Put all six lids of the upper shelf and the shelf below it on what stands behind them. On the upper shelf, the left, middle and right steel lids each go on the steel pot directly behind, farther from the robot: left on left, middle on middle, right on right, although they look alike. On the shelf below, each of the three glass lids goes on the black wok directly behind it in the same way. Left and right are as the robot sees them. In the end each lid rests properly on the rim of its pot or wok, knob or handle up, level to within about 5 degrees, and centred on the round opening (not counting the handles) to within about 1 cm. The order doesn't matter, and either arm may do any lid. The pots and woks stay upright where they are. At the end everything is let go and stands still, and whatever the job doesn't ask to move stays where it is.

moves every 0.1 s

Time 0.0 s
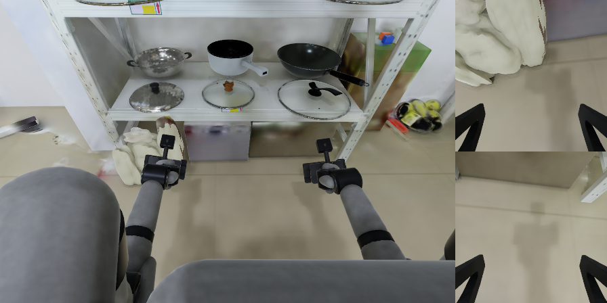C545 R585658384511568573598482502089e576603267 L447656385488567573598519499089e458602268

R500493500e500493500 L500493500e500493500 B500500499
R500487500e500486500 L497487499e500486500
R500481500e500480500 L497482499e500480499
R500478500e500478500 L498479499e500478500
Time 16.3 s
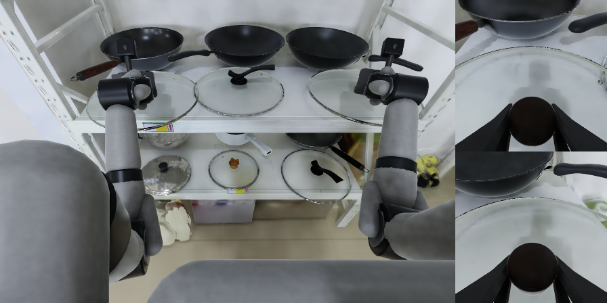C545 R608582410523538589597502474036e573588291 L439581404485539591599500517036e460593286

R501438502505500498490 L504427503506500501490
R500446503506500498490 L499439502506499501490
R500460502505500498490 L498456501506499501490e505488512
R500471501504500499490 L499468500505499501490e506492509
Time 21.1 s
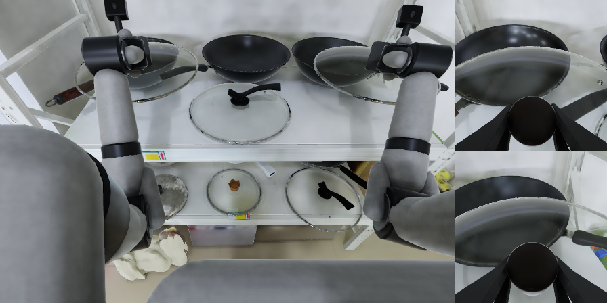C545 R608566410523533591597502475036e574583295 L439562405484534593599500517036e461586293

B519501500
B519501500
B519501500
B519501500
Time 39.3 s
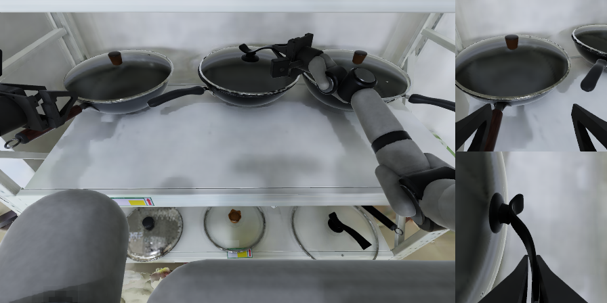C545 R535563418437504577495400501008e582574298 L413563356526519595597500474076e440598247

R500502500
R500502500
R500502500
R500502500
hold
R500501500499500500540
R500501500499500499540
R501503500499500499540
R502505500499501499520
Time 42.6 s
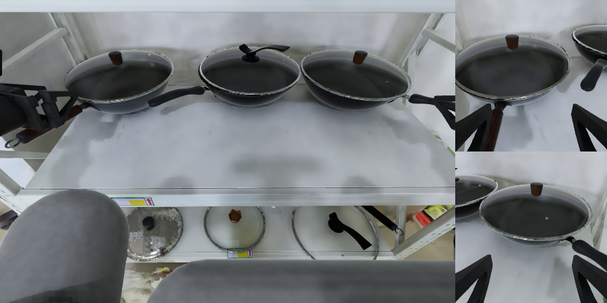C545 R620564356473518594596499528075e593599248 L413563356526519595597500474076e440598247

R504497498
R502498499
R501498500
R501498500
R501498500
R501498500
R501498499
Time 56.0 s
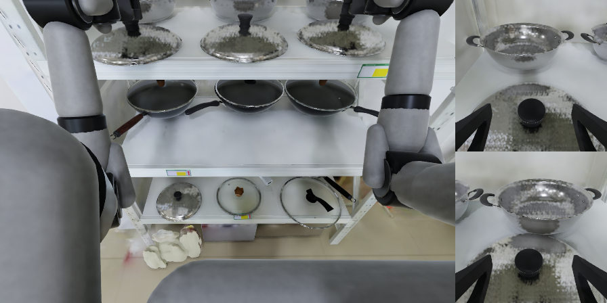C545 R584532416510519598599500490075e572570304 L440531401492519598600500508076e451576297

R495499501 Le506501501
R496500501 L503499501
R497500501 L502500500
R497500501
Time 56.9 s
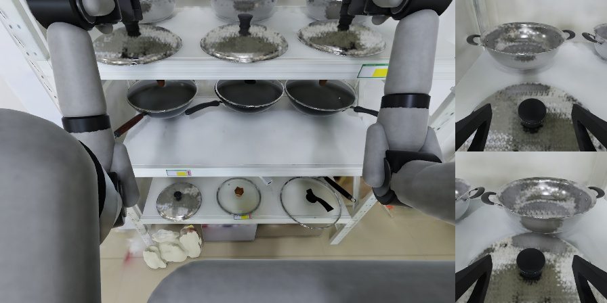C545 R583533417509521597600500491075e572569305 L440533402492520598600500508076e452576297

R500519514493500501500 L500521514493500499500
R501526519491500501500 L500528520490500499500
R501525521493500500495 L500526523491500499495
R501518522495500500495 L499519522494500500495
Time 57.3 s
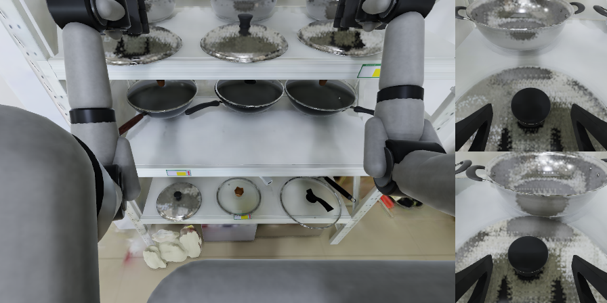C545 R585545424509533594600500490072e571565307 L440544409492533594600499508073e453573299

R499509519498500500492 L499510518498500500492
R498502515500500500495 L499506515
R499497508 L499501509
R499497505 L501499506
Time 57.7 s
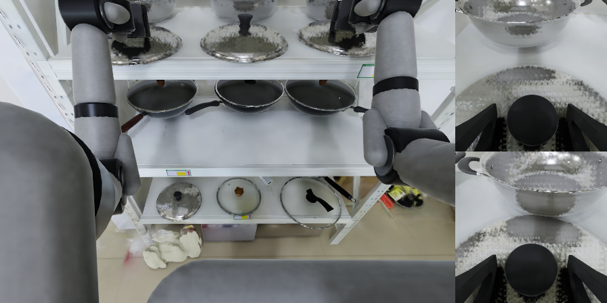C545 R584548429509535593600501490066e570562309 L439548414492534594600499509066e453572300

R500496502 L501497503e506498503
R499497501 L501497502e506499503
R499496501e495500501 L502497501
R499496501
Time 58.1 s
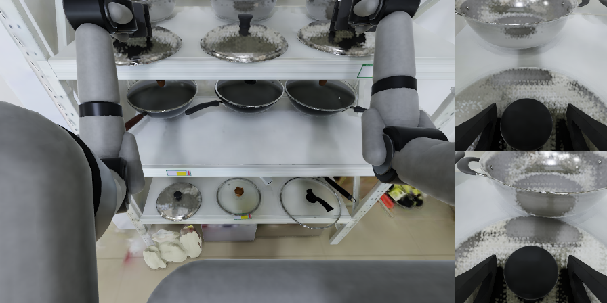C545 R584548430509534593600500490066e570561309 L440548415493534594600499508066e454572301

R499497500
R500497500 L499498500
R501498500
R501498500
R501498500
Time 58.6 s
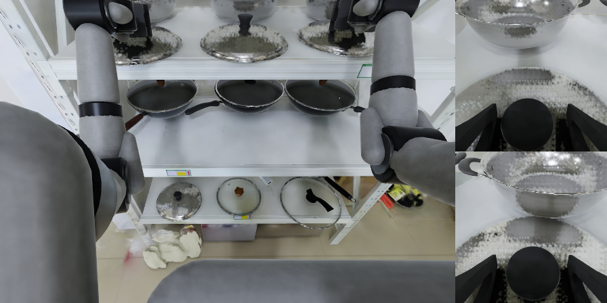C545 R584548430509534594600500490066e569561309 L440548415493534594600499508066e454572301

R501498500
hold
hold
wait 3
R499499500500499500460 L500498500500500500460
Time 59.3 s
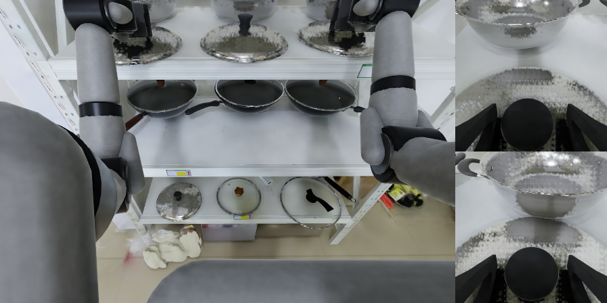C545 R584548430509534594600500490059e569561309 L440548415493534594600499508060e454572301

R499499500500499500460 L500498500499500500460
R500499500500500500460 L500498500500500500460
R500500500500500500460 L501497500500500500461
R501500500500500500460 L501498500500500500461
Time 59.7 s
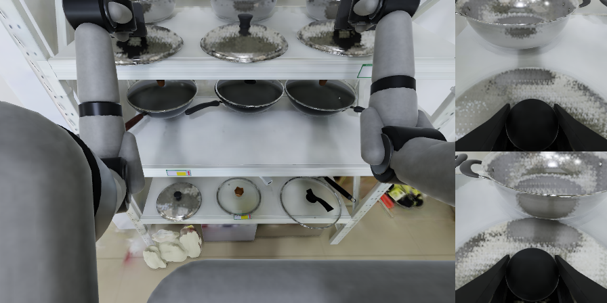C545 R584548430508534594600500491041e569561309 L440547414493534594600499508041e454571301

R500499500500500499460 L501498500500500500461
R499494496 L501492500
R498490491 L501486499
R495481484499499500490 L501474498
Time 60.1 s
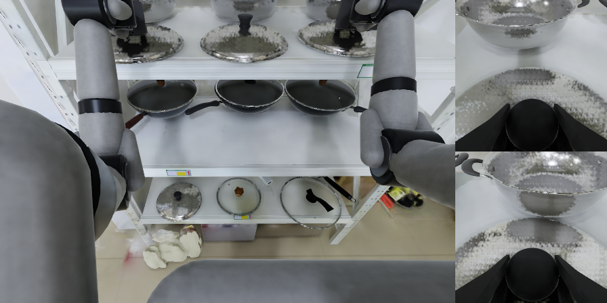C545 R583547427508535593600501491041e569562308 L440546414493535593600499508041e455570302

R493474481 L501466498
R492464479500496500490 L500464500
R492461478500493499490 L499467502
R495455484501491499490 L497465504
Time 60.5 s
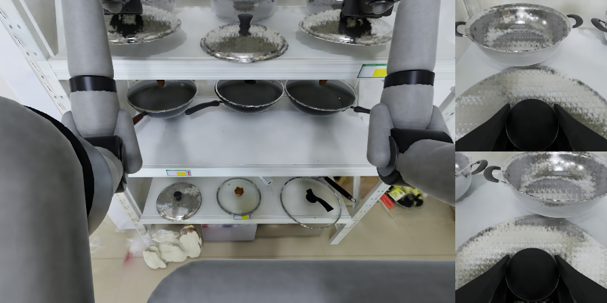C545 R581536419501537593600501498041e572561308 L440534415492535594600500508041e455562305

R496449491502490499490 L497460506
R496457496502492499490 L498459505
R499467498502495499490 L499465503
R500483499 L498479501
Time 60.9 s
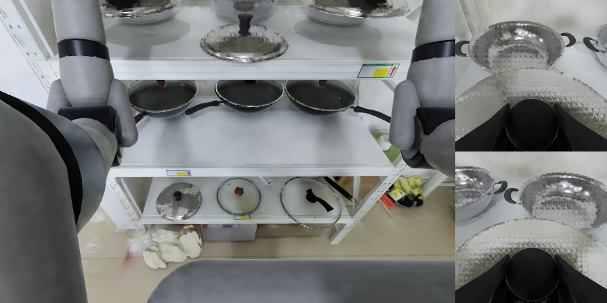C545 R579523418493535593600500508041e577553309 L441522417493534594600499507041e455552308

R500491499 L496490500
R500494499 L496496500
R499493499 L497496499
R499492499 L497495499
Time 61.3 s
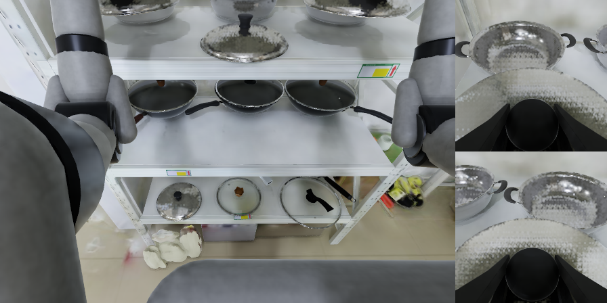C545 R579523418493536593600500508041e577552309 L441522417493534594600499507041e455551308

R499493499 L497495499
R500494500 L497495499
R500497500 L498496499
L498498500
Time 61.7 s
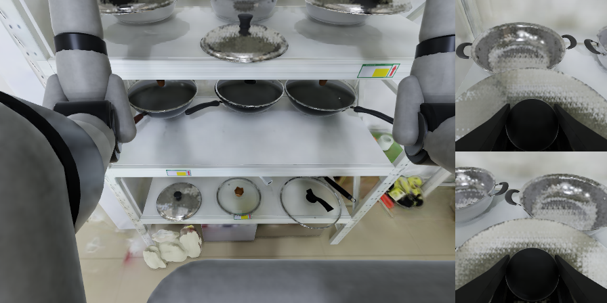C545 R579522418492535593600500508041e577551310 L440521417493534594600499508041e455551309

L499499500
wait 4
B504501500
B509501500
B514501500
B518501500
B519501500
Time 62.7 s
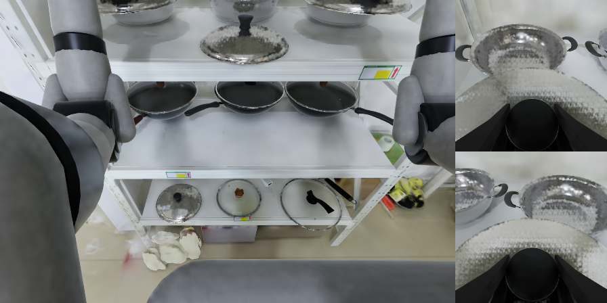C545 R579522418492535593600500508041e577551309 L440521417493534594600499508041e455551308

B520501500
B519501500
B519501500
B519501500
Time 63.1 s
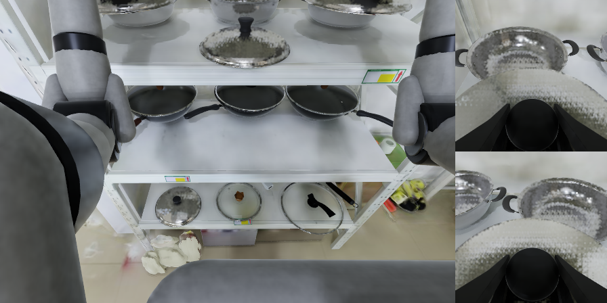C545 R579522418492535593600500508041e577551309 L440521417493534594600499508041e455551308

B519501500
B519501500
B520501500
B520501500
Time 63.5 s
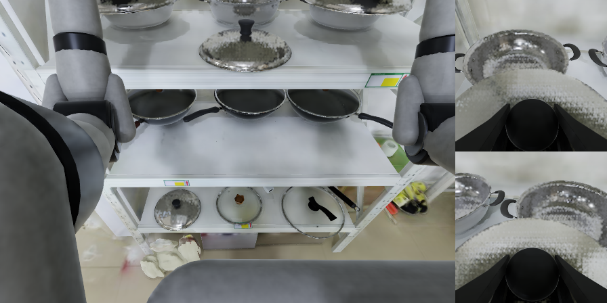C545 R579522418492535593600500508041e577551309 L440521417493534594600499508041e455551308

B520501500
B519501500
B519501500
B519501500
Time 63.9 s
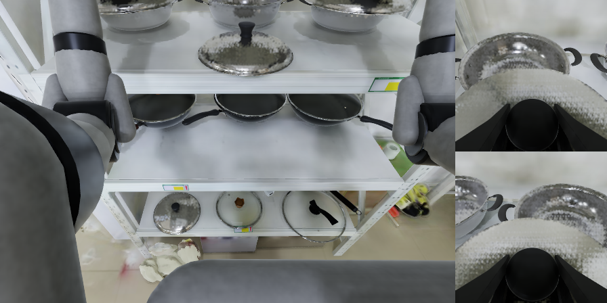C545 R579522418492535593600500508041e577551309 L440521417493534594600499508041e455551308

B519501500
B519501500
B519500500
B519500500
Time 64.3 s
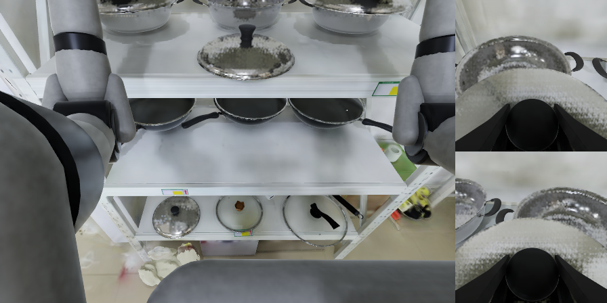C545 R579522418492535593600500508041e577551309 L440521417493534594600499508041e455551308

B519500500
B520500500
B520500500
B520500500
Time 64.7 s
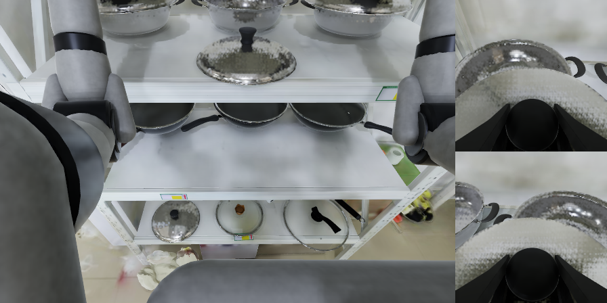C545 R579522418492535593600500508041e577551309 L440521417493534594600499508041e455551308

B519500500
B519500500
B519500500
B519500500
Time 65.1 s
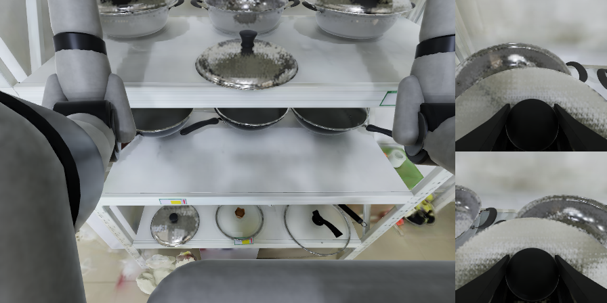C545 R579522418492535593600500508041e577551309 L440521417493534594600499508041e455551308

B519500500
B519500500
B519500500
B520500500
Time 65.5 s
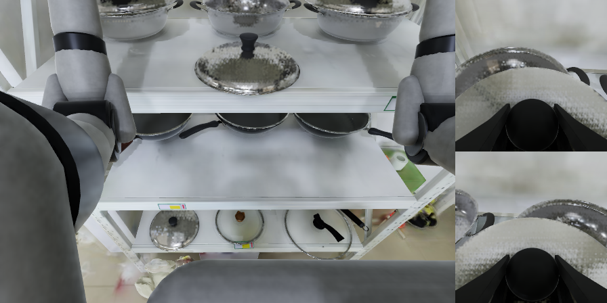C545 R579522418492535593600500508041e577551309 L440521417493534594600499508041e455551308

B520500500
B520500500
B520500500
B519500500
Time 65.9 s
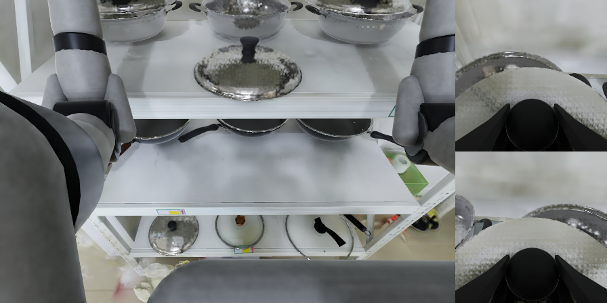C545 R579522418492535593600500508041e577551309 L440521417493534594600499508041e455551308

B519500500
B519500500
B519500500
B519500500
